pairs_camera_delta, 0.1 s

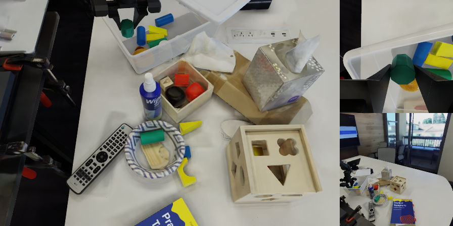R -131 -264 734, -15 52 84, 94 -18 28, 37. Camera 614, 0 -46 -89

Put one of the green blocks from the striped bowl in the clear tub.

position x=+1 y=+6 z=+12 rotation rx=+0.5 ry=-1.1 rz=-1.4 grip=-5
